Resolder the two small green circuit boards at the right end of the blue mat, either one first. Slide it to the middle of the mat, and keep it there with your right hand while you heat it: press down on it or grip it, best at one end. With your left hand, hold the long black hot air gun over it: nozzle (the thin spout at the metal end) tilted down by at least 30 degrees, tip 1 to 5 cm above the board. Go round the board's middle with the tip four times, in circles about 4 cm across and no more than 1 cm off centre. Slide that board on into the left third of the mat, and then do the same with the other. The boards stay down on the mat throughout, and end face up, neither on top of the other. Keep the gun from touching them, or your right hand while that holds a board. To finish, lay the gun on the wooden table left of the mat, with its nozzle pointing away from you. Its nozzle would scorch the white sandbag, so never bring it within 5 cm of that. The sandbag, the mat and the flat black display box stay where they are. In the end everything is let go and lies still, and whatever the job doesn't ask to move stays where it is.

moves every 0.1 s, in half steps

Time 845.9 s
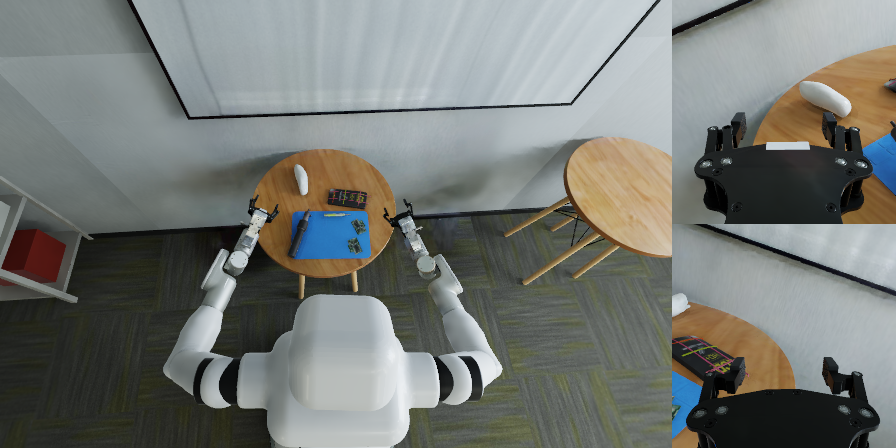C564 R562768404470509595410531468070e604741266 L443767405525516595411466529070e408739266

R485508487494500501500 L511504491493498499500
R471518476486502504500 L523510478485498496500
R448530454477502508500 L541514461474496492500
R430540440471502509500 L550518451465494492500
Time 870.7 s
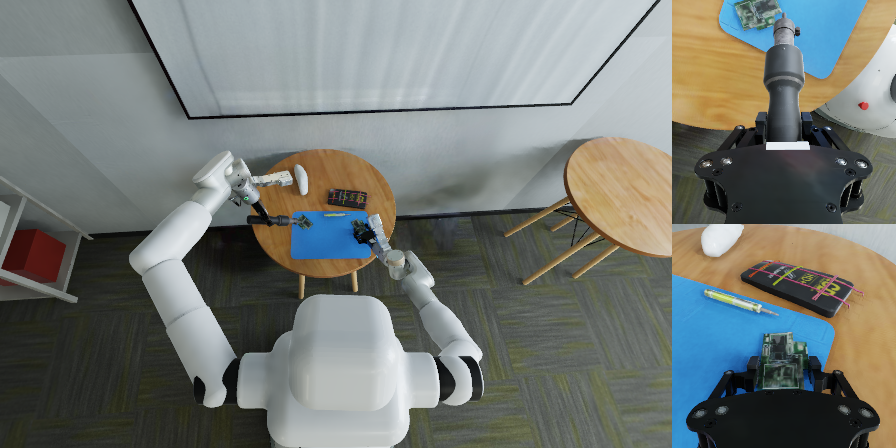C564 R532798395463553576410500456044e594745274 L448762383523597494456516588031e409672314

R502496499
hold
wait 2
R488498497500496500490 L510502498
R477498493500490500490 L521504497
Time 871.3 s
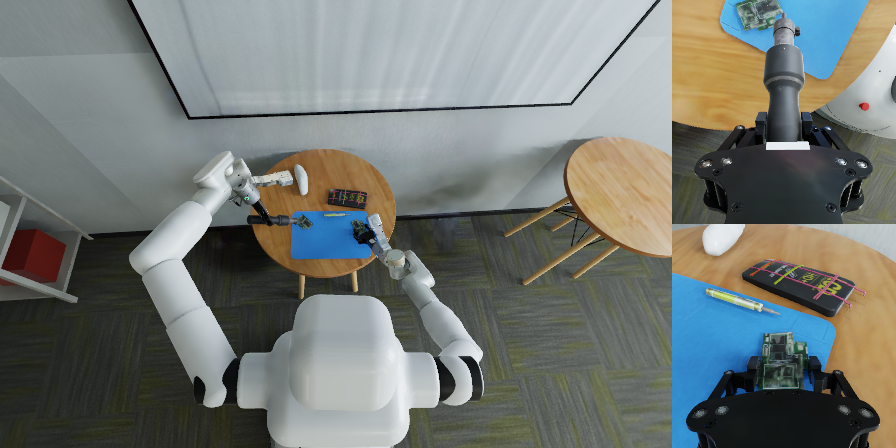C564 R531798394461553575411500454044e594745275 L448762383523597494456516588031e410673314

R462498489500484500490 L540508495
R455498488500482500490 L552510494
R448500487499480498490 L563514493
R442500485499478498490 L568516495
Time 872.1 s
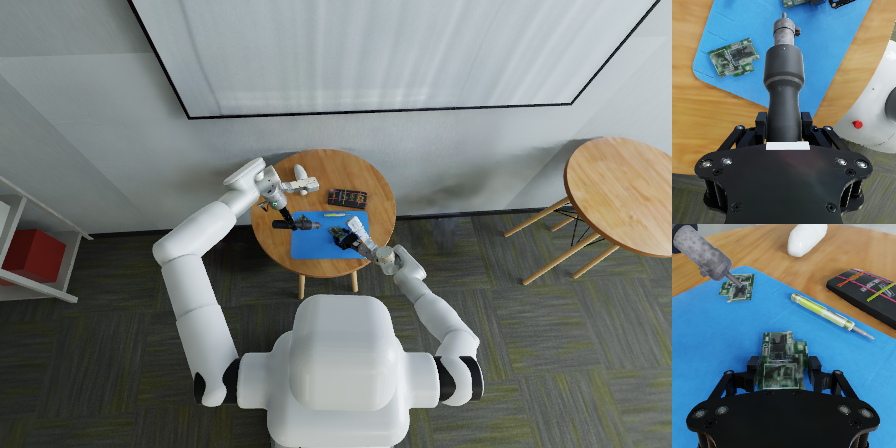C564 R511798388442554561427499432044e592743281 L468768382523597494456516589031e418677319

R458500491501484497490 L535520504
R466498494501486497490 L528514503
R481498498500492500490 L514506502
R494498501 L507502501
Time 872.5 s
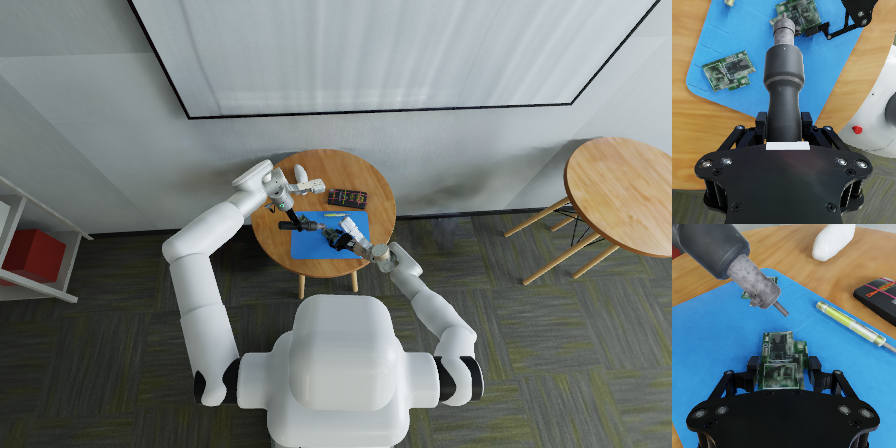C564 R505798386438554556433500426044e591743285 L473772383522597494456516589031e422679321

hold
L504498498
L504498498
L504498498
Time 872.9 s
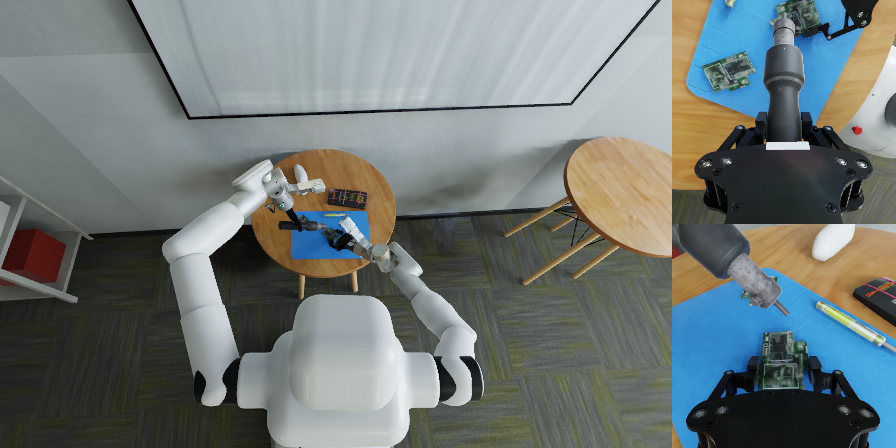C564 R505798386438554556433500426044e591743285 L473772383523597494456516589031e421679320

hold
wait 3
R500504500 L492500488
R500506500 L484500474
R500504500 L489498467
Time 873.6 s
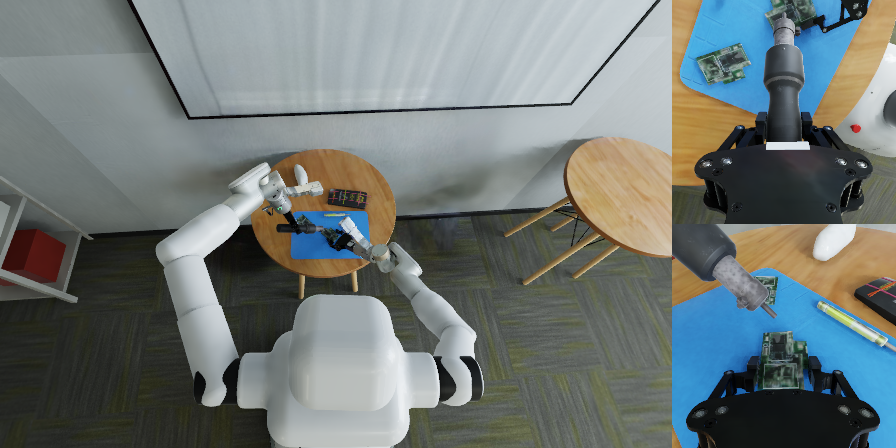C564 R505798386437554556433500425044e591743285 L472772380523597494456516588031e418679319

L504496465
L519496469
L526498475
L534498487
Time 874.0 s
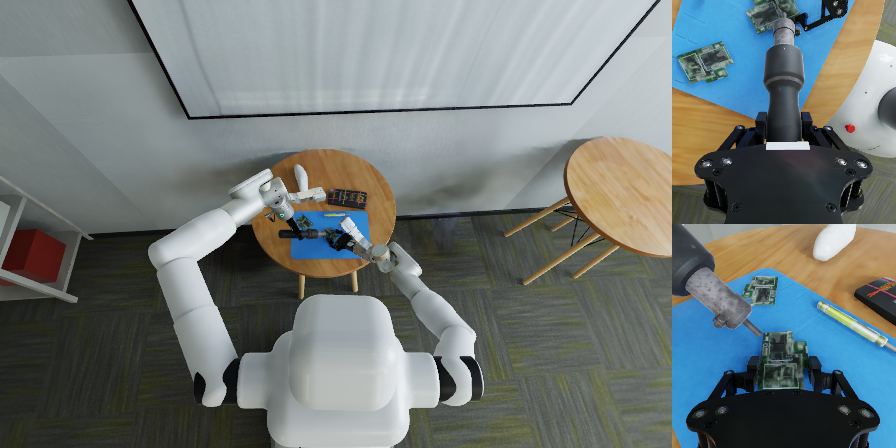C564 R505799386437554556433500425044e590743285 L475772374523597494456516588031e415679318

L535500495
L535500508
L531500519
L518500529
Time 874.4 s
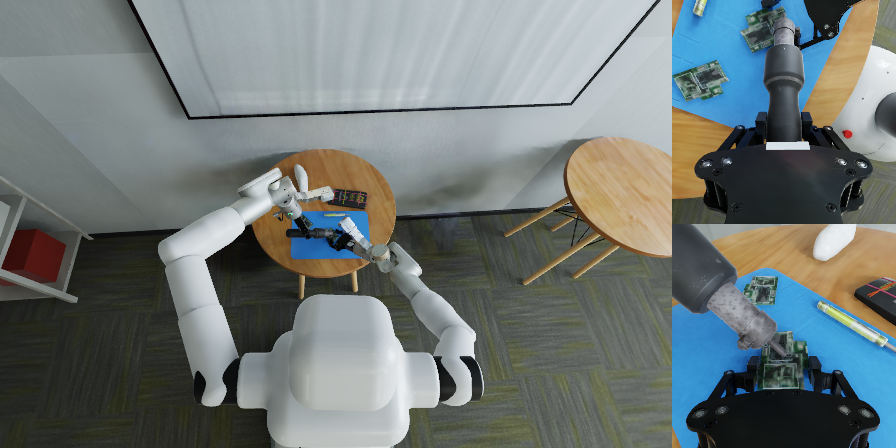C564 R505799386437554556433500425044e590743285 L481771376523597494456516588031e420680320

L510500535
L493502536
L481504531
L469504523
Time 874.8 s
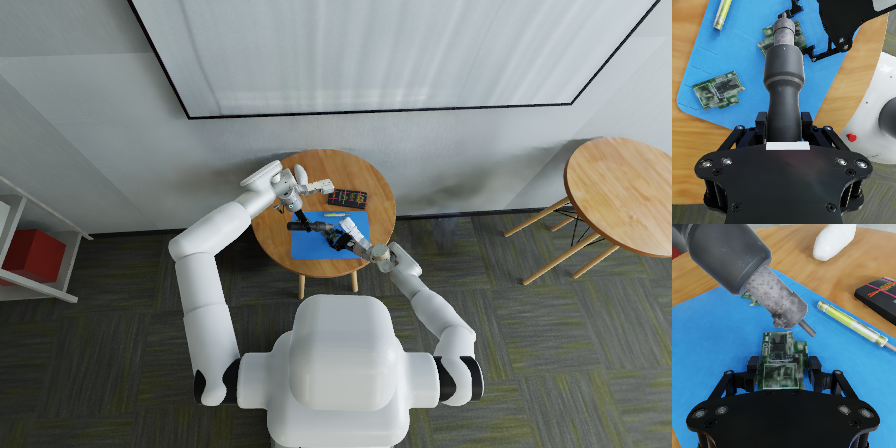C564 R505799386437554556433500425044e590743285 L480771382524597494456516588031e424680322

L465504516
L461504502
L460502494
L467500480
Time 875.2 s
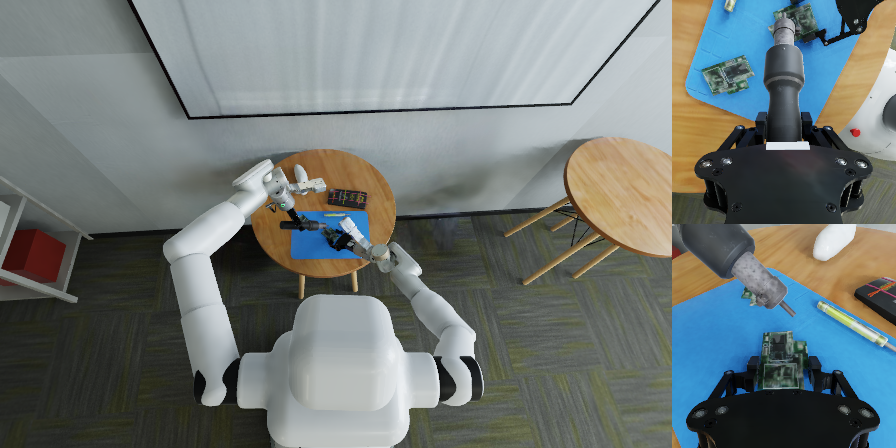C564 R505799386437554556433500425044e590743285 L474771382524597494456516588031e421679320

L477502473
L491502467
L501500464
L518496467
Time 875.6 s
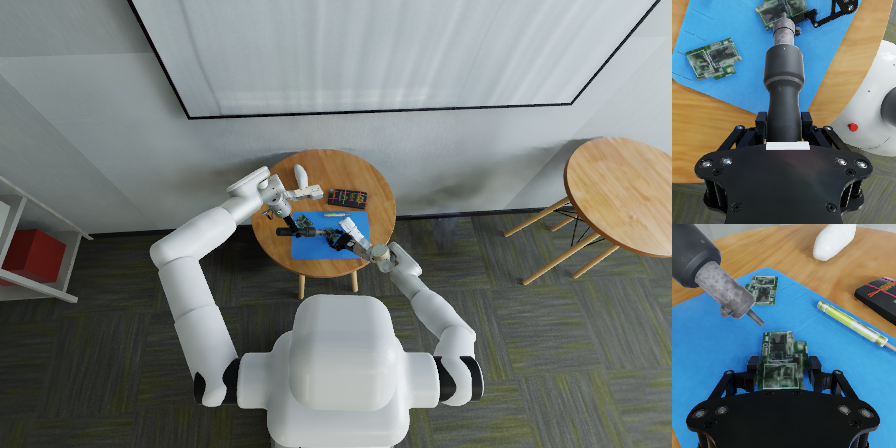C564 R505799386437554556433500425044e590743285 L472772376523597494456516588031e416679318

L526496475
L534498487
L535500495
L535500508
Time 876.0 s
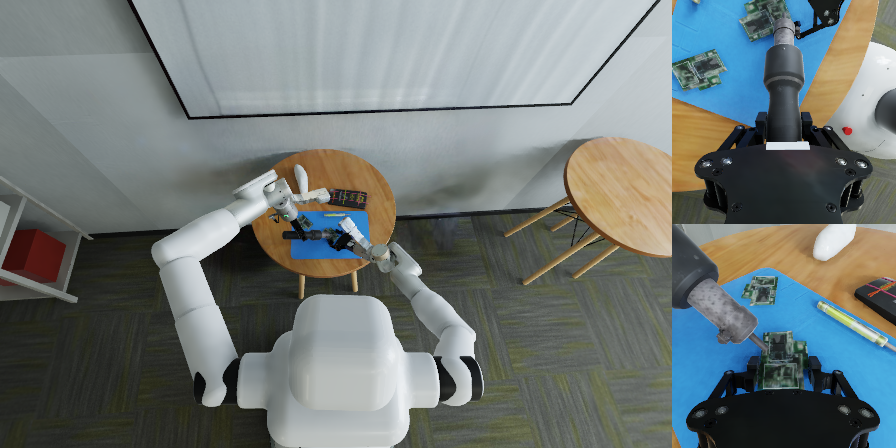C564 R505799386437554556433500425044e590743285 L478772374523597494456516588031e417679318

L532500521
L519500531
L510500535
L492500535
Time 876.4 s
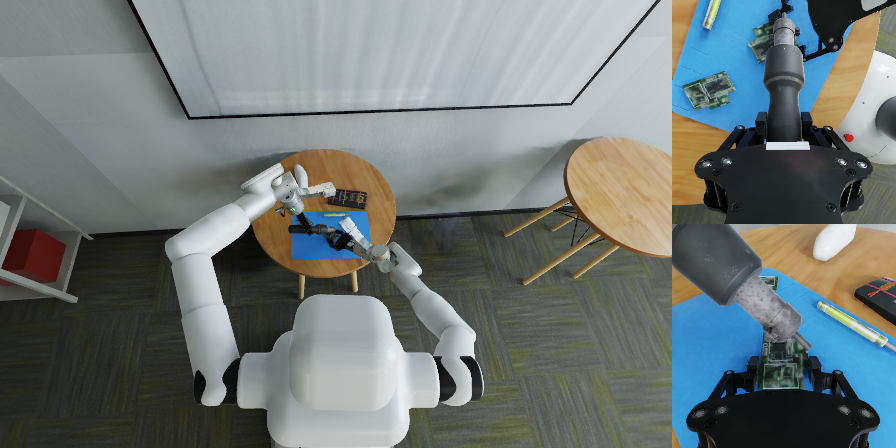C564 R505799386437554556433500425044e590743285 L482771380524597494456516589031e423680321

L481504531
L469504523
L464504517
L461504502
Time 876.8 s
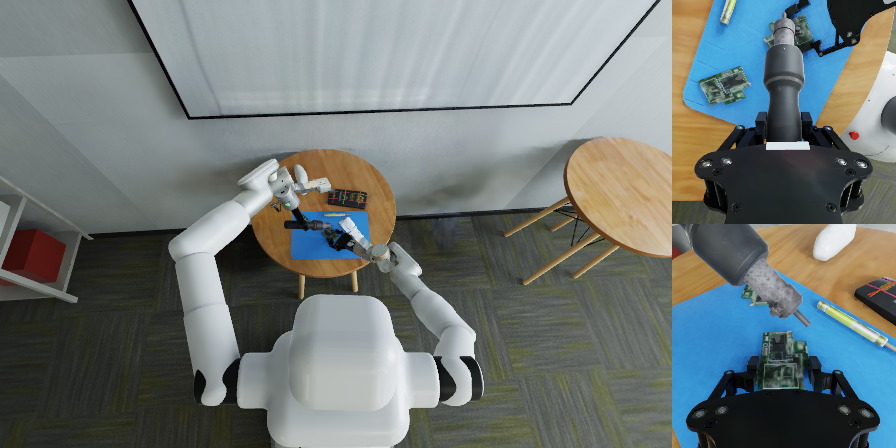C564 R505799386437554556433500425044e590743285 L477771383524597494456516588031e424680321

L460502494
L468502479
L477502473
L491502467
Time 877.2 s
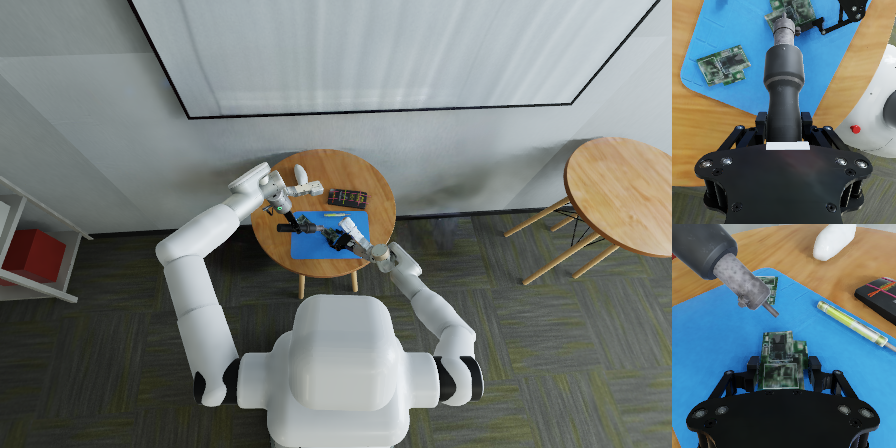C564 R505799386437554556433500425044e590743285 L472772380523597494456516588031e418679319

L501500464
L516498468
L526496475
L534496487
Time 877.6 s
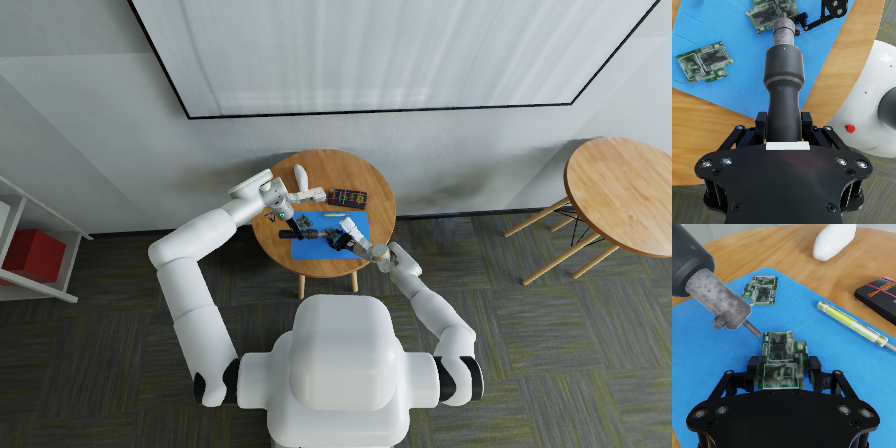C564 R505799386437554556433500425044e590743285 L475772374523597494456516588031e415679318

L535498495
L535500508
L532500521
L519500531
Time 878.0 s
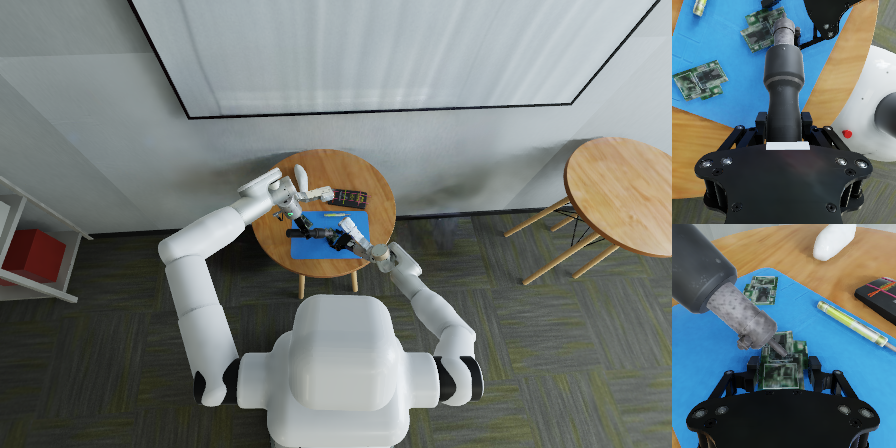C564 R505799386437554556433500425044e590743285 L480772375523597494456516588031e419679320

L510500535
L492502535
L481504531
L469504523
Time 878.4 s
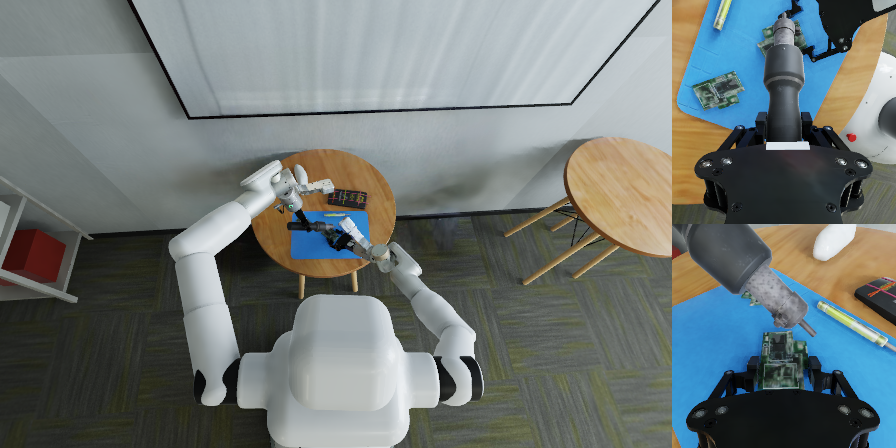C564 R505799386437554556433500425044e590743285 L480771382524597494456516588031e424680322

L465504516
L461504502
L460502494
L467502480
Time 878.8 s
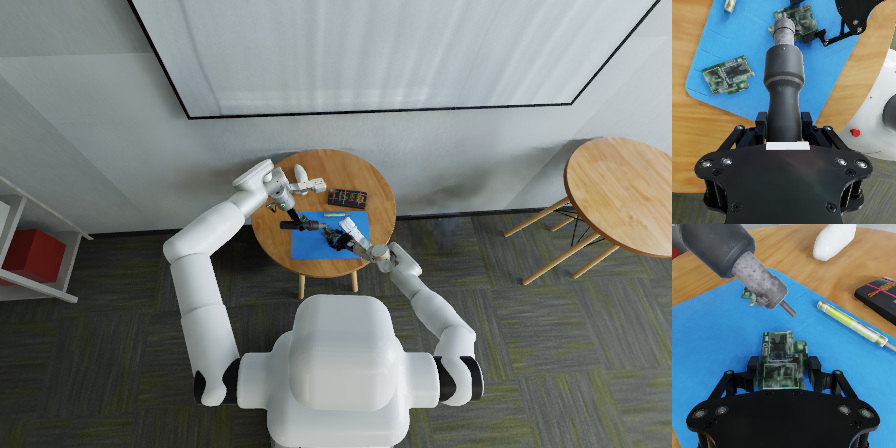C564 R505799386437554556433500425044e590743285 L474771383524597494456516588031e421679320

L476502471
L490502465
L501500464
L519498469
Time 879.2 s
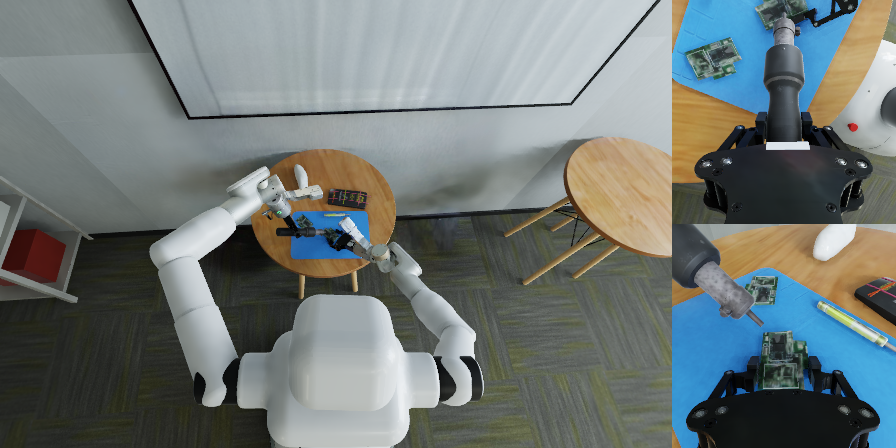C564 R505799386437554556433500425044e590743285 L472772376523597494456516588031e416679318

L527496477
L534496487
L535500495
L535500508
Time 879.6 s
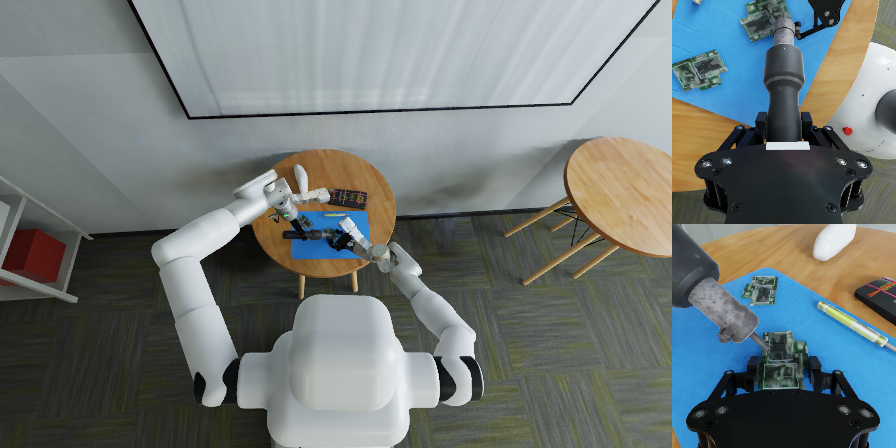C564 R505799386437554556433500425044e590743285 L478772374523597494456516588031e417679318

L531500519e537494518
L518500529e539494517
L503502536
L488502536
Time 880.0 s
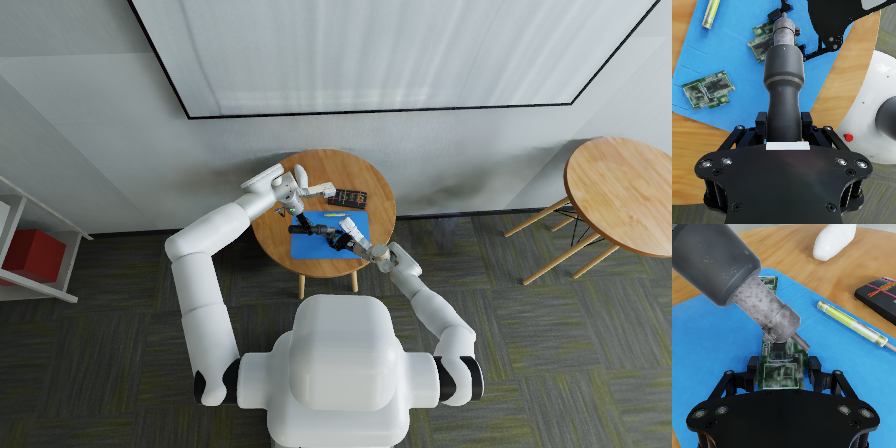C564 R505799386437554556433500425044e590743285 L482771380524597494456516588031e423679321

L482504533
L469504523
L463504515
L460504503
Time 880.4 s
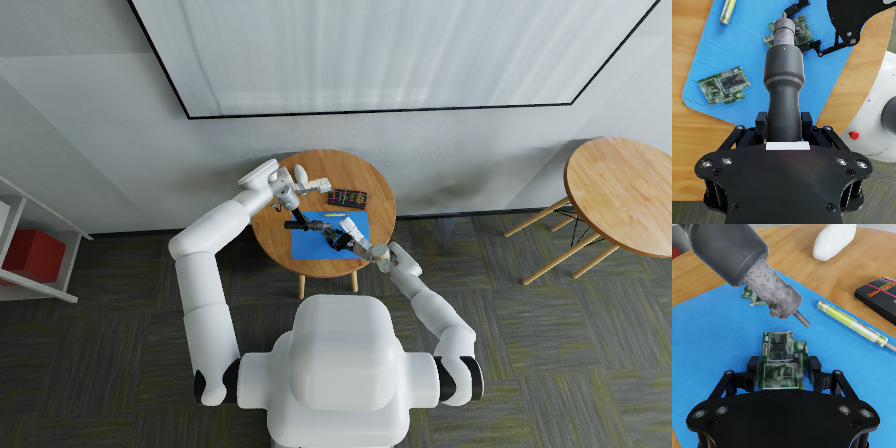C564 R505799386437554556433500425044e590743285 L477771383524597494456516588031e424679322

L460502494
L468502479
L476502471
R500498500 L491500467
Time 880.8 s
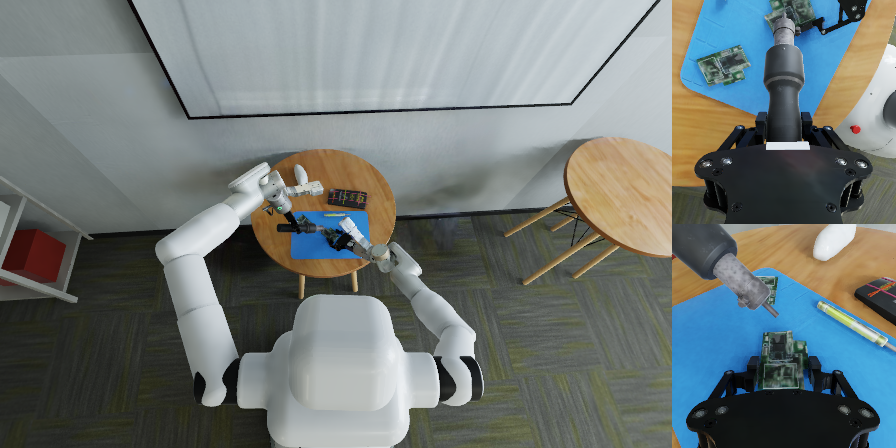C564 R505799386437554556433500425044e590743285 L472772380523597494456516588031e418678319

R500494500 L501500464
R500494500 L505498478
R500496500 L504498494
R501496502 L501496502
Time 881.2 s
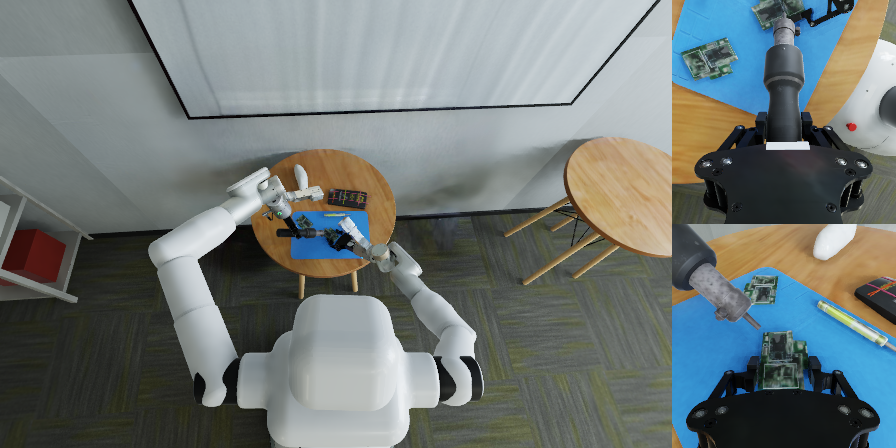C564 R505798386437555556434500425044e591743285 L472772376523597494456516588031e415677318

R498496501
R498496501
R498496501
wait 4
L487484506500498500490
L476466511502496499490
R491500495 L468478512510480498490
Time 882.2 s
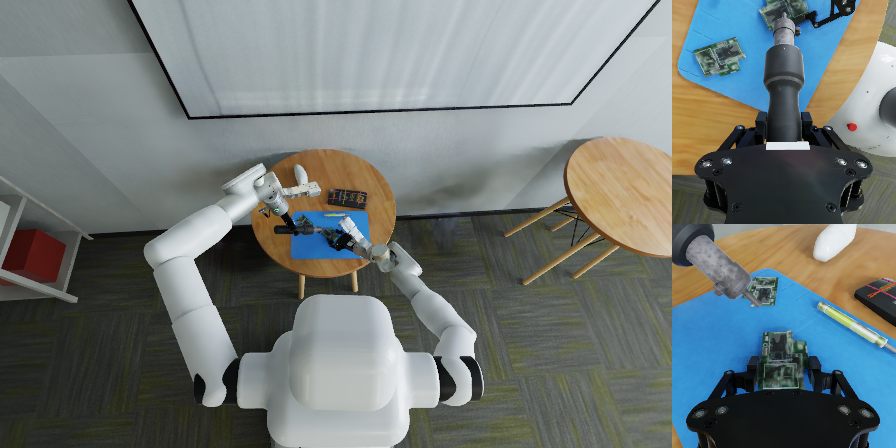C564 R505798386437554556434500425044e591742285 L470768377524597495455516588031e414675317

R482500489 L469500505517468494490
R467500480 L477518493519464493490
R456502476500500500490 L487524491521462493490
R447502476 L491528491520462491490
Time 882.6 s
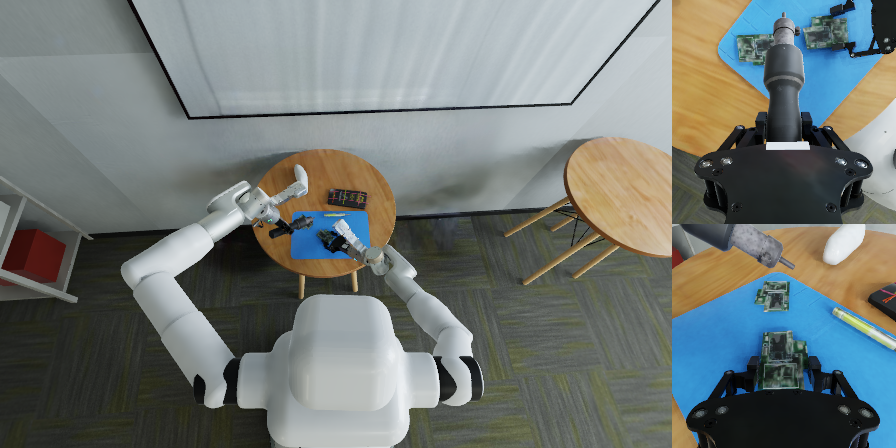C564 R499798383438554557433500426044e588744284 L464770379525595519431504572031e400683307

R443502476498502501490 L488530492520462491490
R440502479 L487528495521462493490
R436502481 L487528495521462493490
R443502487500500500490 L488530499521462493490
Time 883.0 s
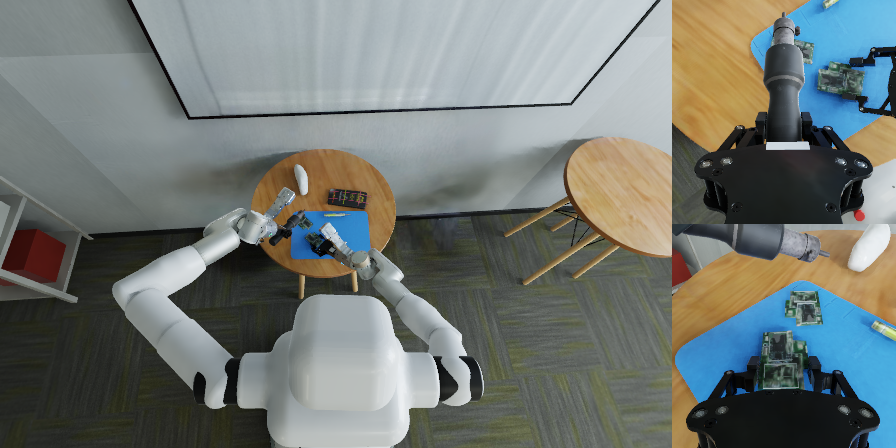C564 R489798380438554557432500427044e582746283 L461775380522590539415498552031e393691299

R450504492 L486532502521462493490
R459502497500502500490 L486530504521462493490
R466502498 L485530505521462493490
R482502499500500500514 L485532507521462493490
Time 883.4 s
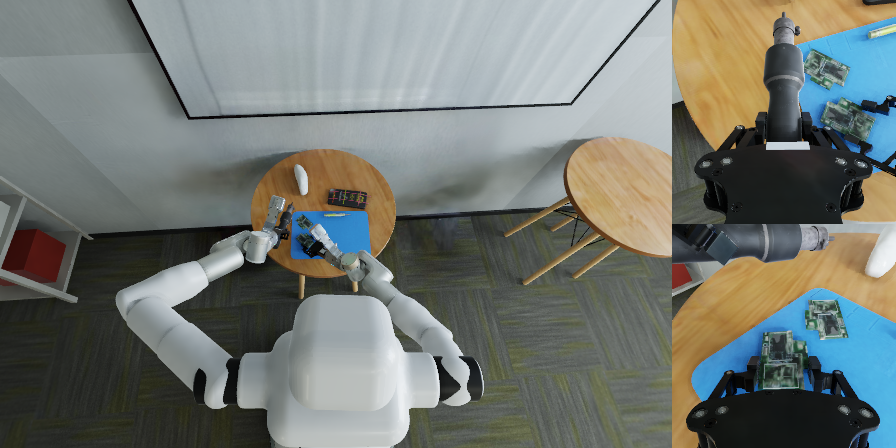C564 R480798379439554558431499428044e576747284 L456780383510579560402496521031e392699295

R493504499499500498513 L486532509522462494490
R500504500499500498510 L487532510522462494490
L485534511521462493490
L488554508514472496490
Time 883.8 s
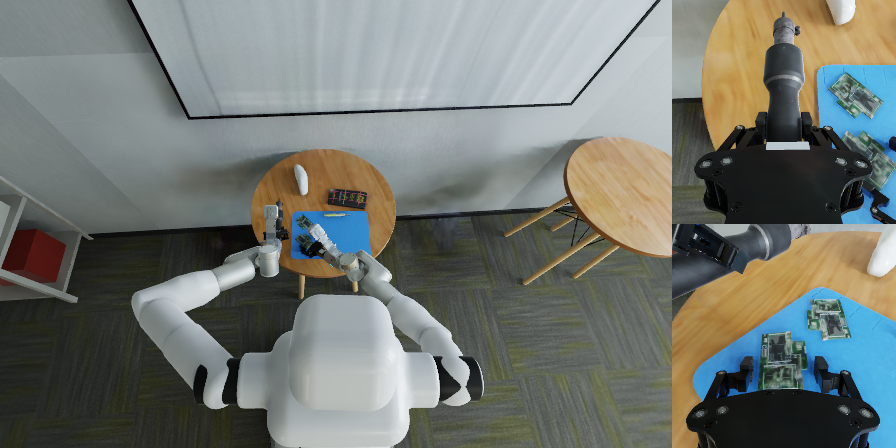C564 R480798379439554558431500428055e575747284 L452785386496569572400499496031e395706295

L496570502507484497490
L497562499502494499490
L497550495
L500524496501502502504
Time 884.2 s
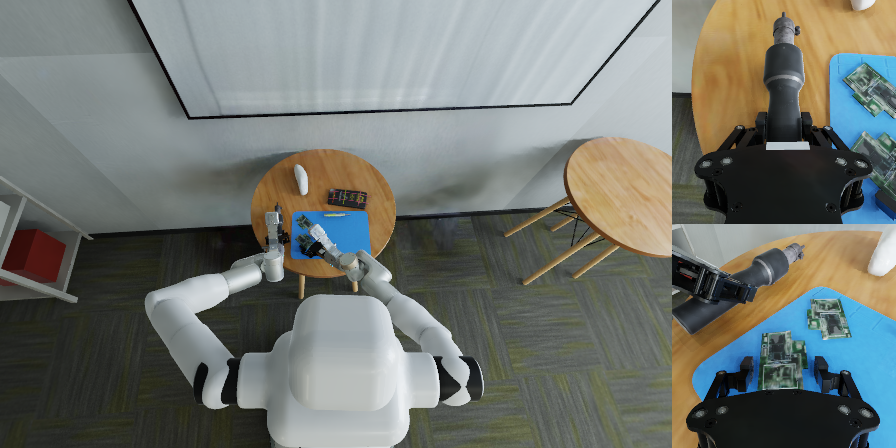C564 R480798379439555558431500428055e575747284 L452796387492567574401500489031e400713296

L502512495
L503506497
L503506497
L503506497
